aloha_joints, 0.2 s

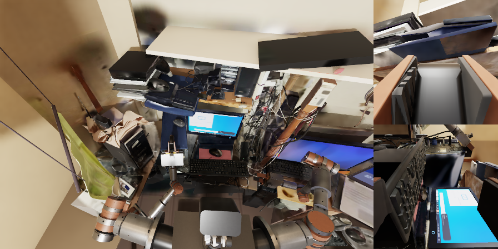R joints -19 46 -77 -85 -111 89 83, 362 -382 74, 22 98 1, 0 -1 100, 66. L joints 72 92 117 90 136 -51 64, 463 216 316, 62 5 78, 9 -100 -1, 27. Camera -86 77 1183, 63 4 -77, 5 -100 -2
[1.250, 1.601, 2.038, 1.573, 2.374, -0.883, 1.111, 0.38, -0.331, 0.806, -1.341, -1.482, -1.931, 1.556, 1.440, 0.92]

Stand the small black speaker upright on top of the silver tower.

[1.250, 1.600, 2.039, 1.569, 2.375, -0.887, 1.109, 0.28, -0.331, 0.806, -1.341, -1.482, -1.931, 1.556, 1.440, 0.92]
